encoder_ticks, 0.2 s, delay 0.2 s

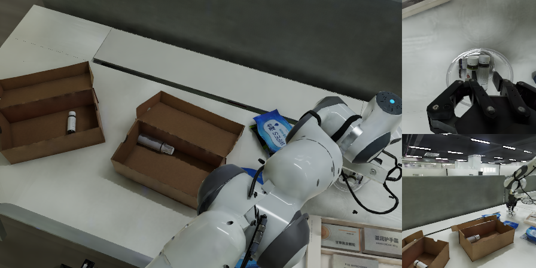R joints -27 64 -1 -60 3 125 -22, 683 -363 61, 0 0 -100, 14 99 0, 32. Camera -11 -160 1253, 47 17 -86, 34 -94 0
1738,2778,2035,1360,2079,3469,1794,32

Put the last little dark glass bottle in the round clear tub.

1745,2688,2036,1292,2077,3447,1799,33
